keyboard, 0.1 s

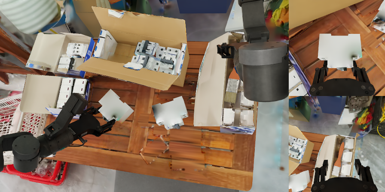R 60 614 298, -1 82 58, 100 0 2, 61. L -332 811 206, 49 71 50, 71 0 -70, 52. Camera 839, -24 92 30, 97 25 0

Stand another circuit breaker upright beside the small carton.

R> x1 L> d1 r5 s3 k2 e1 j3 x14
